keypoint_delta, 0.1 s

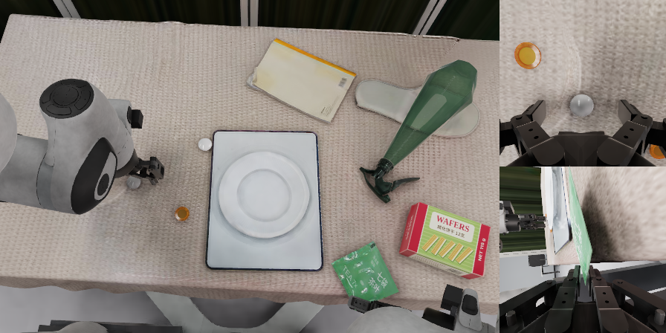R 204 814 39, -87 34 36, 32 94 -12, 9. L -241 804 284, 0 100 0, 100 0 -3, 85. Camera 825, 0 93 36, 100 0 0

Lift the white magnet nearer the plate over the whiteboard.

R502493500500507495494490497 L500500500504501500496500500
